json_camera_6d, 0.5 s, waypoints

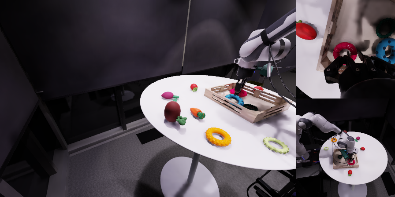R 555 -32 742, 3 87 49, -73 35 -59, 41. Camera 378, -3 -87 -49
{"arm": {"position": [0.555, -0.032, 0.742], "rotation": [0.685, 0.340, -0.644, -0.728, 0.351, -0.589], "gripper": 0.041}}

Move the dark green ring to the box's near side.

{"arm": {"position": [0.553, -0.058, 0.720], "rotation": [0.685, 0.343, -0.643, -0.728, 0.351, -0.589], "gripper": 0.041}}
